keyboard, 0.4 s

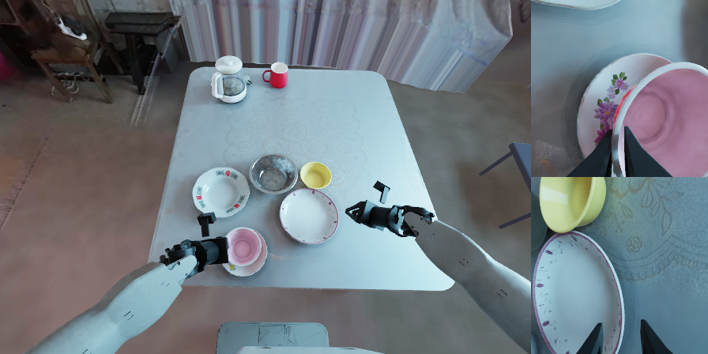R 297 791 326, -48 76 44, 82 57 -8, 28. L -106 787 211, 33 86 39, 94 -35 0, 9. Base. Head 0 60. Camera 866, 2 87 50, 100 -2 0

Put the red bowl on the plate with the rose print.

R> a4 r1 z2 L> r1 w1 x2
